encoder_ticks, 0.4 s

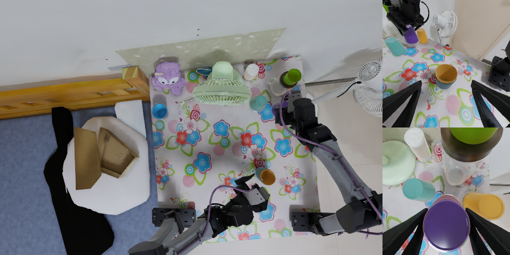R joints 18 115 86 -28 4 9, 482 -162 111, 53 11 -84, 16 -99 -3, 64. L joints -70 78 33 16 -11 -12, 166 -45 159, 48 -74 -47, -81 -58 10, 89. Camera 329 162 1057, 7 7 -99, 1 -100 -7
2257,3354,3022,1727,2089,2145,64,1256,2931,2427,2225,1926,1908,89

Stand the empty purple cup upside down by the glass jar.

2260,3396,2995,1772,2097,2133,62,1237,2960,2454,2184,1881,1942,90
